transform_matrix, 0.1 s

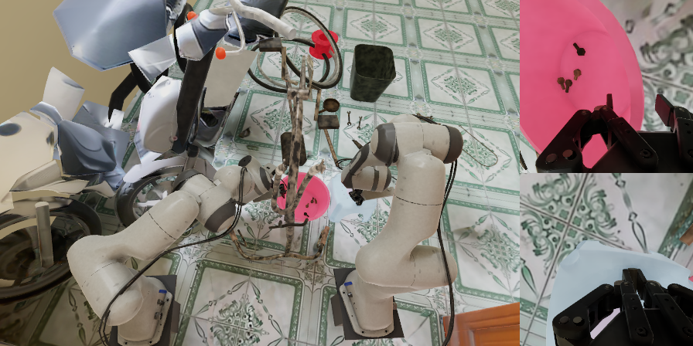R 413 -509 163, -19 -3 -98, -15 99 0, 12. L 491 -130 91, -9 -47 -88, 4 88 -48, 56. Camera -183 11 1424, 53 -3 -85, -4 -100 1
right matrix: -0.970 -0.152 -0.191 0.413 -0.149 0.988 -0.028 -0.509 0.193 0.001 -0.981 0.163; gripper: 0.012
left matrix: -0.996 0.036 -0.085 0.491 0.072 0.878 -0.472 -0.130 0.058 -0.477 -0.877 0.091; gripper: 0.056

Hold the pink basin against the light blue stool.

right matrix: -0.968 -0.127 -0.214 0.412 -0.125 0.992 -0.023 -0.509 0.215 0.005 -0.977 0.163; gripper: 0.027
left matrix: -0.995 0.039 -0.088 0.492 0.076 0.877 -0.474 -0.121 0.059 -0.478 -0.876 0.109
